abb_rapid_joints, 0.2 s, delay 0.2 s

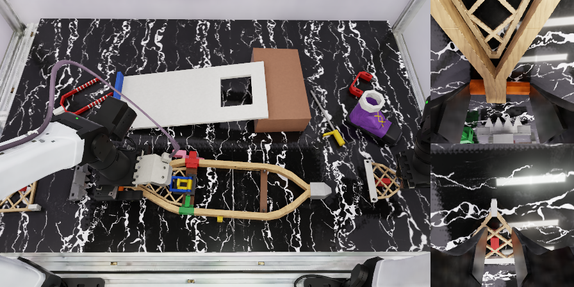R joints -24 90 55 -46 23 66, 237 -454 50, -6 -43 -90, -100 4 4, 30. L joints -25 93 52 -44 12 69, 241 195 21, -1 -22 -98, -100 8 -1, 71. Camera -10 -11 724, 45 -1 -89, 0 -100 1
T_ROB_R: MoveAbsJ [-24.3,90.4,54.6,-46.3,23.4,65.7], vmax, fine, tool0;
T_ROB_R: g_MoveTo 29.6;
T_ROB_L: MoveAbsJ [-25.1,93.2,51.5,-44.0,11.8,69.3], vmax, fine, tool0;
T_ROB_L: g_MoveTo 70.6;

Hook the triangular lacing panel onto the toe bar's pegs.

T_ROB_R: MoveAbsJ [-24.2,89.5,55.9,-45.5,26.1,65.6], vmax, fine, tool0;
T_ROB_R: g_MoveTo 29.4;
T_ROB_L: g_MoveTo 54.8;
